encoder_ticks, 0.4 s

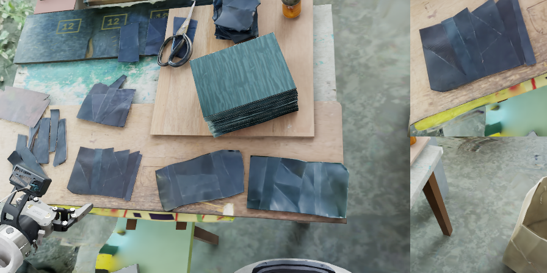R joints -78 -57 120 -131 -34 -8 77, 456 -336 292, 93 27 -24, 28 -96 1, 126. L joints 139 -57 -160 -126 18 -43 -63, 278 497 178, 76 -14 -64, -34 -92 -21, 126. Camera 149 1 867, 33 26 -91, 8 -97 -25
1156,1397,3409,556,1660,1958,2930,126,3634,1400,225,614,2251,1562,1332,126

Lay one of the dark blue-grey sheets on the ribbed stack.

1156,1397,3409,556,1660,1958,2930,126,3716,1500,244,677,2491,1537,1550,126
